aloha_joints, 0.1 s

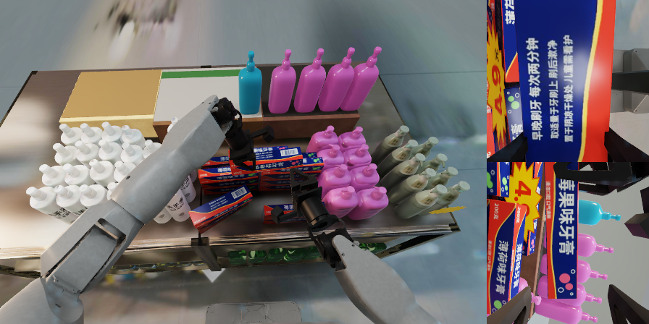R joints 18 -28 26 119 81 -17 15, 471 -95 326, 93 28 -24, 20 17 97, 65. L joints 34 25 -45 -84 -22 40 88, 554 23 283, -20 -42 -89, -98 0 22, 47. Torso joints -39. Base. Head 0 58. Camera 161 61 934, 52 -2 -85, -2 -100 1
[0.600, 0.437, -0.791, -1.457, -0.383, 0.690, 1.535, 0.52, 0.306, -0.490, 0.455, 2.078, 1.407, -0.293, 0.269, 0.73, -0.039, 0.000, 0.000, 0.000, 0.000, 1.016]

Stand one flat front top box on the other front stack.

[0.600, 0.438, -0.793, -1.455, -0.383, 0.690, 1.534, 0.35, 0.290, -0.477, 0.465, 2.067, 1.414, -0.296, 0.275, 0.73, -0.039, 0.000, 0.000, 0.001, 0.000, 1.018]
